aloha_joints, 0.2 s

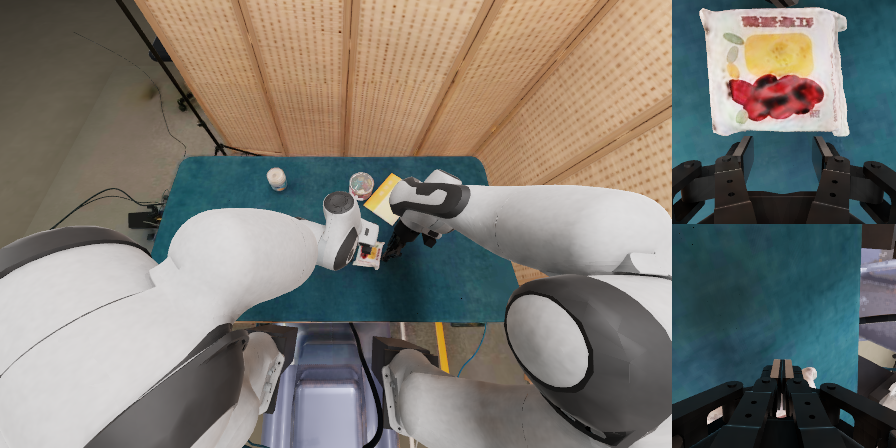R joints -11 15 15 -136 20 118 48, 355 -151 90, -53 33 -78, -80 13 59, 2. L joints -26 11 -10 -146 -22 158 40, 371 -33 81, -5 -17 -98, -98 18 2, 45. Camera 158 8 846, 37 4 -93, 10 -99 0
[-0.456, 0.185, -0.169, -2.543, -0.378, 2.758, 0.694, 0.53, -0.195, 0.268, 0.260, -2.382, 0.348, 2.054, 0.841, 0.02]

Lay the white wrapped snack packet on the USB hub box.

[-0.384, 0.092, -0.194, -2.636, -0.495, 2.763, 0.851, 0.53, -0.137, 0.253, 0.319, -2.391, 0.431, 2.085, 0.917, 0.00]
